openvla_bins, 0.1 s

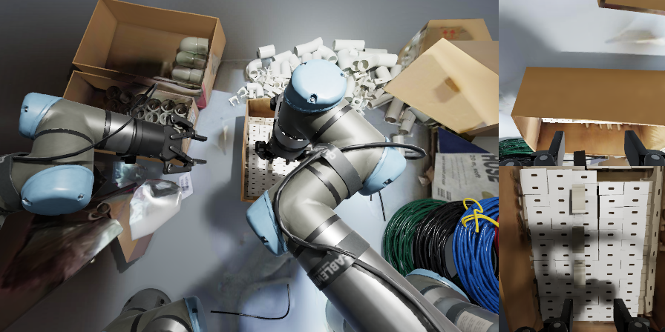R 80 -17 587, -2 28 96, 100 7 0, 40. L -121 -40 562, 70 12 71, 0 -99 17, 56. Camera 730, 1 -17 -99

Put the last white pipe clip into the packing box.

129 128 125 128 128 128 116 128 128 128 128 128 128 163
